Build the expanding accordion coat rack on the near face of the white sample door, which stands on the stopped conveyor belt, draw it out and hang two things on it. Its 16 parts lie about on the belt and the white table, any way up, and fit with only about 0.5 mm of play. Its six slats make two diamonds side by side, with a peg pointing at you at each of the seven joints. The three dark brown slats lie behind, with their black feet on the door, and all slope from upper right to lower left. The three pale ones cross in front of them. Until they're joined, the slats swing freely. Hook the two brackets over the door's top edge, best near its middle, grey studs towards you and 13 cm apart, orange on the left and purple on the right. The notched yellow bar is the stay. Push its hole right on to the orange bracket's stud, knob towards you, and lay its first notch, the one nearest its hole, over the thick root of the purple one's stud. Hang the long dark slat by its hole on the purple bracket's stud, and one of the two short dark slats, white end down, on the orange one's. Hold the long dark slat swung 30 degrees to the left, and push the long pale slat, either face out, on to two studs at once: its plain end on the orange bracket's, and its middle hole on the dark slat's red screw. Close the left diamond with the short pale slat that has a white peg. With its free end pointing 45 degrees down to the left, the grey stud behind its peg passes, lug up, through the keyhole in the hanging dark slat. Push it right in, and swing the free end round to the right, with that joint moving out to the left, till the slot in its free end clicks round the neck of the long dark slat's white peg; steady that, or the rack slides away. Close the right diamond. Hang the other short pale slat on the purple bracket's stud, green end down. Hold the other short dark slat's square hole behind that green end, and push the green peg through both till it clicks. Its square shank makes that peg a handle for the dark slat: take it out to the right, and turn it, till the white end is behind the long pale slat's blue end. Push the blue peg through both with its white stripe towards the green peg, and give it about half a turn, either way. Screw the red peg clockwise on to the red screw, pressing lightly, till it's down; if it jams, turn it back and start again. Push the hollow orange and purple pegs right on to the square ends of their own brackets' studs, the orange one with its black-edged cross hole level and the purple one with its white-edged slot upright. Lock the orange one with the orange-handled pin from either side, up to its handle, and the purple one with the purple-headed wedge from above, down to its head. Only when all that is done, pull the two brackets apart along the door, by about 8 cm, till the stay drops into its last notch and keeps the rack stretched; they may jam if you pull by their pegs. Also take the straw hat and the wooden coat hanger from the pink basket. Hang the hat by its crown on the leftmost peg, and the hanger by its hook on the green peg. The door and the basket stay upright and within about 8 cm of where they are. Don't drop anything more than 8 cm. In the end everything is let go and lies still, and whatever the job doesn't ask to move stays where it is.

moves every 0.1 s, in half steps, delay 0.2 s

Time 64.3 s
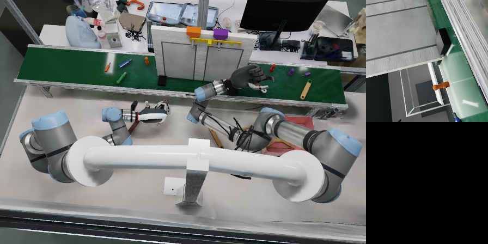C566 R611783428571479433567491574036 L476851436529551581593504464025

R496544481519490517500 L536352515551492483490
R485594468537480533500 L540352515552494488490
R477626460545476543500 L543354516552494488490
R464650461556474550500 L549354520554492488490
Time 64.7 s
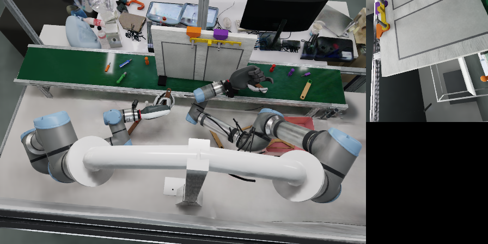C566 R610789426576492435564489576036 L482825440528520594595506470025

R457650463558478552500 L550356524554492488490
R449650472559486555500 L553358529552492488490
R440646474560492559500 L551360535552492488490
R433644478558500561500 L557362538551490485490
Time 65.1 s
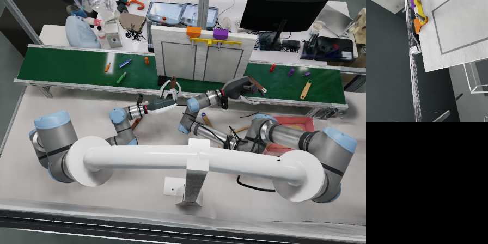C566 R603816419579539452558480579036 L491799444524486596597508477025

R429642479558504561500 L559362536551488483490
R426642483556508560500 L572378533547488482490
R426642483554512558500 L579390531545490482490
R430644482550516557500 L567430538530494486490
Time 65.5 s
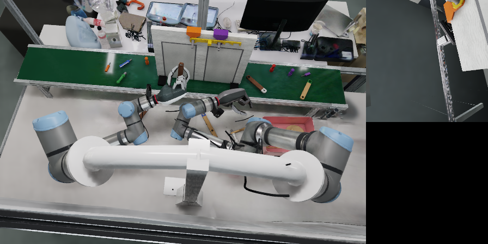C566 R591841416556579473568476570036 L502775450514454588599504486025

R433646480549518555500 L548456548518496492490
R436646483547518554500 L522486548507498497490
R438648483543518551500 L511492540
R436644485540516550500 L502498519
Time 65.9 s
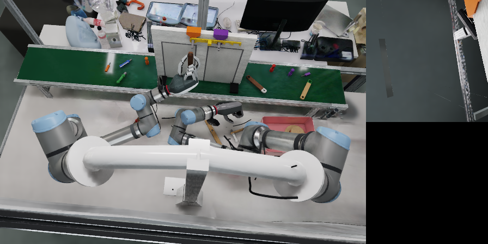C566 R579867413523597498582482555036 L512766458508441580599500490025

R432642482536514547500 L502498509
R444610485526510537500
R456582486518506527500
R479540491507502512500
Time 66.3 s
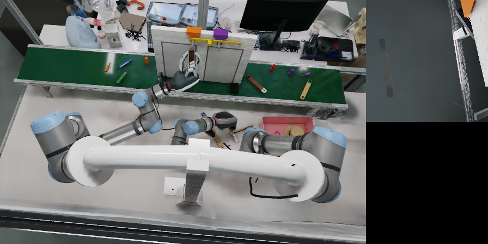C566 R567891411494598520590496544036 L512766461508441580599500490025

R494522492503500505500
R503504497
R501504496
R501504496
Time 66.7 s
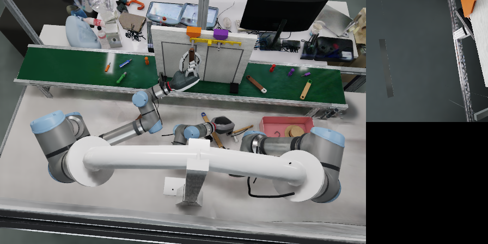C566 R564896410489597524590500543036 L512766460509441580599500490025

R501504496
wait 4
L499500504
L498498508
L498498516500498502490
L501498521
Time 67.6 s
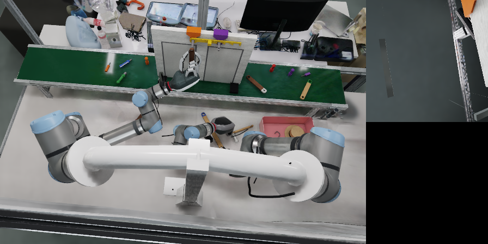C566 R564896410489597523590500544037 L512766461509441580599500490025

L502500527
L502500527
L502500525
L503500521
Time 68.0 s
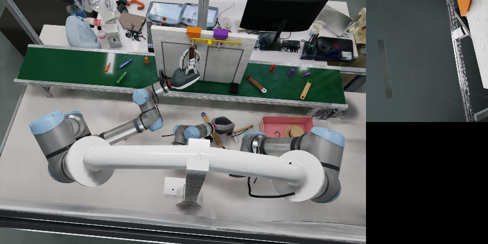C566 R564896410489597523590500544037 L512765465508441580600501491025

L502500517
L501498513
L500498508
L500498510
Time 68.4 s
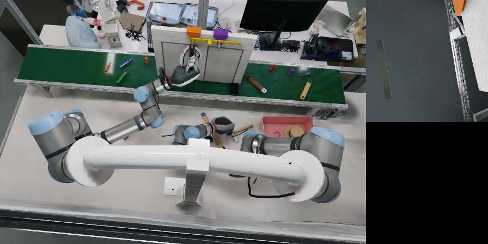C566 R564896410489597523590500544037 L512765468508441580600501490025

L501498506
L501500506
hold
hold
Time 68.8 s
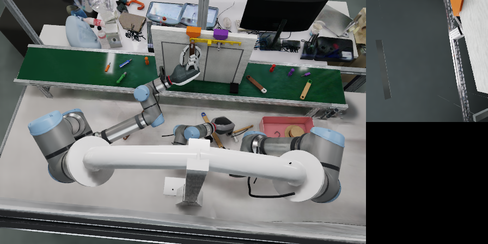C566 R564896410489597523590500544037 L512765470508441580600501490025

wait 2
L499498504
L501498506500498502490
L501500513
L501502515
L500500516
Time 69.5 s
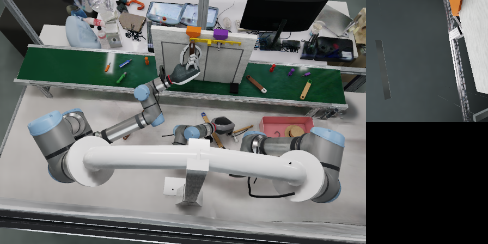C566 R564896410489597523590500544037 L513765471508441581600502491025

L501500515
L502500511
L501500506
hold
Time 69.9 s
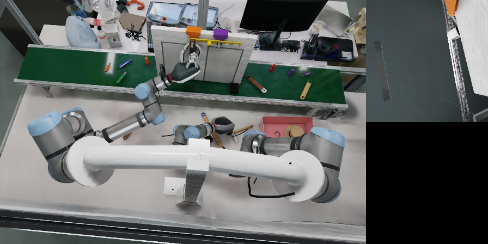C566 R564896410489597523590500544037 L513765474508441581600502491025

hold
hold
hold
L500500500500500500529
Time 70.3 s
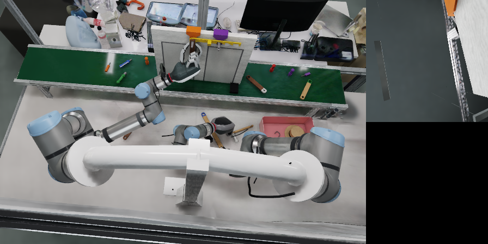C566 R564896410489597523590500544037 L513765474508441581600502491025

L500500500500500500529
L500500500500500500524
L500502500500500500508
L500502500500500500506
L500500500500500500505
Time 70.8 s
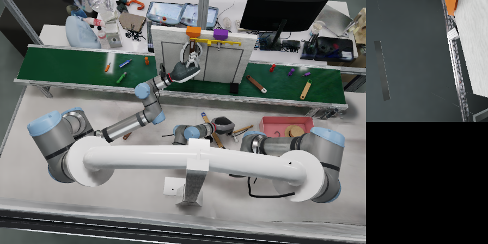C566 R564896410489597523590500544037 L513765474508441581600502491039

L500500500500500500505
L500500500500500500505
L500500500500500500505
L500500500500500500505
L500500500500500500505
L499502496500500500505
L500506492500500500505
L498520473500500500505
L498534456500500500505
L495538450500500500505
L496532456500500500505
